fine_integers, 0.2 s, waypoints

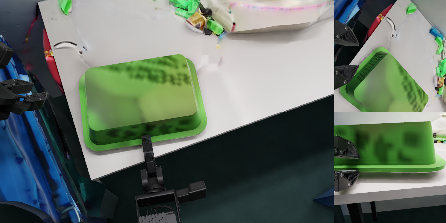R 423 108 29, 85 32 -41, -39 -14 -91, 22. L 445 365 242, 48 -20 -85, -41 -91 -2, 37. Camera 206 11 1015, 31 6 -95, 19 -98 0
42270,10823,2911,-17123,11863,-7617,2205,44451,36475,24213,28628,-6274,8131,3732

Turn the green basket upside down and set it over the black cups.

42335,10866,3512,-17866,12204,-7248,4144,44453,36478,24211,28626,-6280,8124,3731
